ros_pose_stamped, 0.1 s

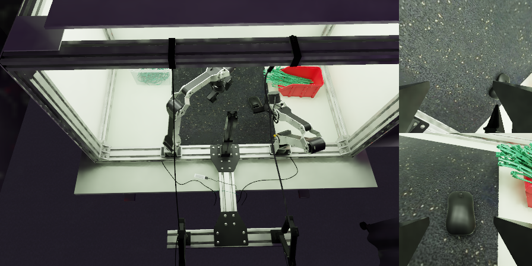R 259 -220 95, 69 17 -71, 24 -97 1, 87. L 253 24 201, 13 -14 -98, 68 -70 19, 87. Camera -579 154 1389, 46 -1 -89, -2 -100 0
right_pose: {position: {x: 0.2592, y: -0.2204, z: 0.0947}, orientation: {x: -0.916, y: -0.115, z: -0.381, w: 0.044}}
right_gripper: {position: 0.0865}
left_pose: {position: {x: 0.2528, y: 0.0243, z: 0.2007}, orientation: {x: 0.922, y: 0.374, z: 0.036, w: 0.091}}
left_gripper: {position: 0.0873}

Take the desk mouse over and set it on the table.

finished: true
